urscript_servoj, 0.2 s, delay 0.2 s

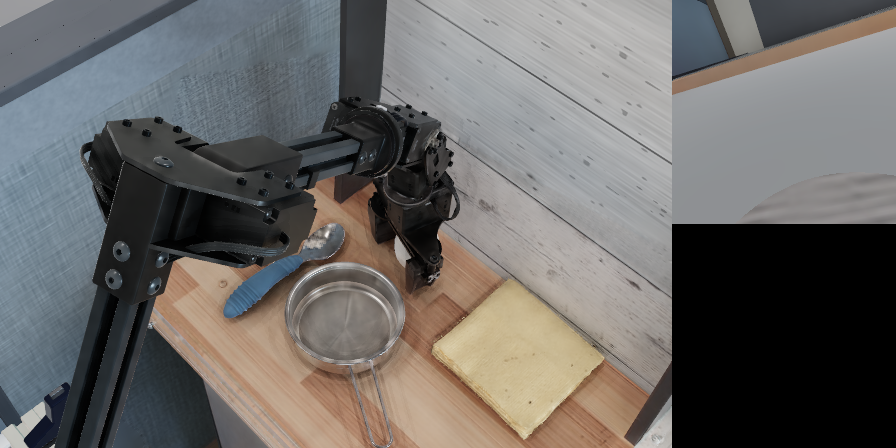R joints 15 36 -2 1 52 29, 388 106 14, 2 0 -100, -26 -97 0, 51. Camera 42 -194 645, 41 46 -79, 75 -66 0
servoj([0.2697, 0.6202, -0.0359, 0.0138, 0.9152, 0.5083])
rq_move(4)

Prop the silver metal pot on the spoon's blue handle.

servoj([0.2742, 0.4958, -0.0221, 0.0081, 1.0348, 0.6232])
rq_move(0)
